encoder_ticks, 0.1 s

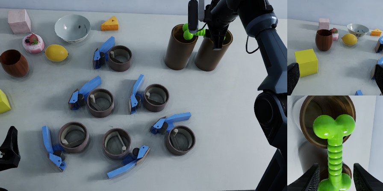R joints 8 120 -116 -4 68 -81, 512 -243 194, 44 0 -90, 90 0 44, 43. L joints -2 -1 -1 3 21 -9, 177 306 173, 97 4 -23, 6 -99 10, 100. Camera 8 5 704, 46 -8 -88, -2 -100 9
2140,3419,723,2001,2817,1131,43,2024,2037,2039,2081,2291,1943,100

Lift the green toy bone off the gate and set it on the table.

2132,3458,710,2011,2809,1124,42,2024,2037,2039,2081,2291,1943,100
